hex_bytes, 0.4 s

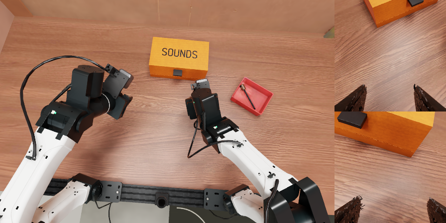R 126 704 289, 0 68 73, 97 -16 15, 64. L -132 595 251, 35 77 53, 83 0 -55, 45. Camera 814, 1 95 32, 100 -1 0

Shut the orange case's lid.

6AD8D8537A7A62C793515800800800800800800825
